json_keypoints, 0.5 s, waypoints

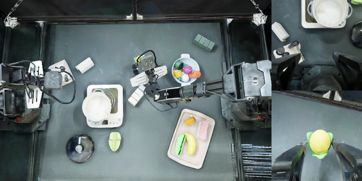R 184 -23 88, 82 31 -47, 36 -93 1, 43. L 34 286 209, 1 -35 -94, -100 -1 -1, 61. Camera -155 -1 994, 23 0 -97, -1 -100 0
{"right": {"points": [85.4, -60.3, 145.0, 172.8, 6.7, 88.0, 195.6, -52.1, 88.7]}, "left": {"points": [31.7, 327.9, 321.1, -7.0, 285.2, 208.3, 74.0, 286.4, 209.2]}}

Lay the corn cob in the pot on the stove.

{"right": {"points": [50.8, 12.3, 198.3, 132.4, 39.0, 113.9, 132.0, 19.4, 109.7]}, "left": {"points": [31.6, 327.8, 321.1, -7.0, 285.3, 208.2, 74.0, 286.3, 209.2]}}
